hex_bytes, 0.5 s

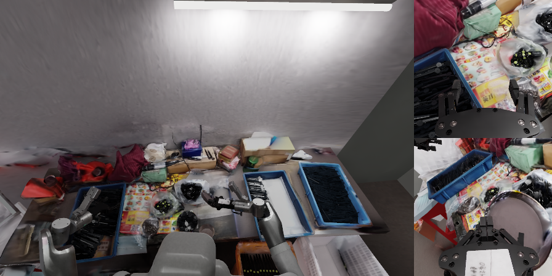R 54 1023 519, -96 17 22, 28 41 87, 1. L -445 960 471, 33 56 76, 92 0 -40, 70. Camera 1218, 3 71 70, 100 -4 0

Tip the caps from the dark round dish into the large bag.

52679B64B6EE56C487FFF800800800800800800000
